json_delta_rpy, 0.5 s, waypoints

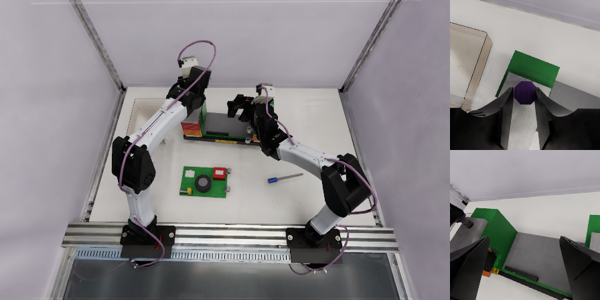R 439 -33 244, 94 32 -9, 27 -89 -37, 89. L 492 158 238, 83 25 -50, 29 -96 0, 26. Camera -173 12 956, 50 1 -87, 2 -100 -1

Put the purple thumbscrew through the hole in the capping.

{"right": {"rotation": {"roll": 0.2, "pitch": -0.2, "yaw": -0.2}}, "left": {"position": {"x": -1.0, "y": 0.8, "z": -6.6}, "rotation": {"roll": -1.6, "pitch": -0.8, "yaw": -1.4}, "grip": 0.00}}
